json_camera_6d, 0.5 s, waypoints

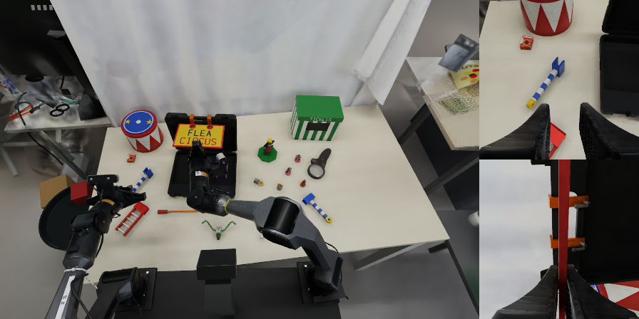R -143 -48 863, -14 -76 63, -1 64 77, 5. L -365 96 802, -7 -25 97, 99 -9 5, 25. Camera 950, 0 -54 -84
{"right": {"position": [-0.143, -0.048, 0.863], "rotation": [0.990, -0.101, 0.098, -0.011, 0.641, 0.767], "gripper": 0.005}, "left": {"position": [-0.365, 0.096, 0.802], "rotation": [-0.069, -0.964, -0.257, 0.995, -0.085, 0.053], "gripper": 0.025}}

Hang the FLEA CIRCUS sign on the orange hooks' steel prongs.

{"right": {"position": [-0.147, -0.050, 0.877], "rotation": [0.987, -0.110, 0.120, -0.020, 0.653, 0.757], "gripper": 0.000}, "left": {"position": [-0.365, 0.096, 0.802], "rotation": [-0.069, -0.964, -0.257, 0.995, -0.085, 0.053], "gripper": 0.025}}
